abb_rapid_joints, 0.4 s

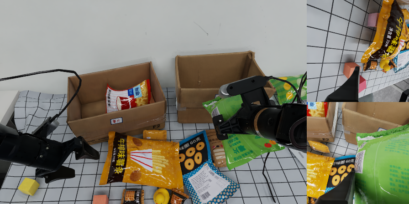R joints 36 86 -48 -49 26 58, 346 -144 225, 68 6 -73, 22 -97 12, 93. L joints 16 92 -43 -48 54 32, 280 242 144, 19 -56 -80, 22 -77 59, 85. Camera 10 50 649, 68 1 -73, -2 -100 -3
T_ROB_R: MoveAbsJ [36.3,86.1,-48.4,-48.9,26.3,57.8], vmax, fine, tool0;
T_ROB_R: g_MoveTo 93.4;
T_ROB_L: MoveAbsJ [15.8,92.2,-42.9,-48.1,54.0,31.6], vmax, fine, tool0;
T_ROB_L: g_MoveTo 84.9;

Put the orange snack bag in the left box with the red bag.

T_ROB_R: g_MoveTo 91.1;
T_ROB_L: MoveAbsJ [26.0,107.3,-41.8,-68.3,62.9,57.3], vmax, fine, tool0;
T_ROB_L: g_MoveTo 85.4;
